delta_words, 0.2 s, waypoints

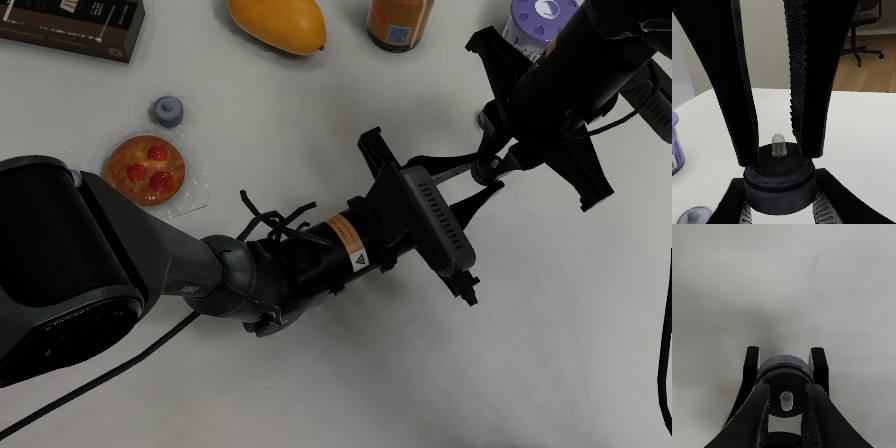R 203 577 311, -14 99 -1, 53 6 -85, 13. L 194 611 309, 85 5 52, 52 7 -85, 26. Camera 708, 10 92 39, 99 -10 0

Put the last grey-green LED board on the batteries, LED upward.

R right 1 up 6 away 1 open 6 L tipaway 0 close 22
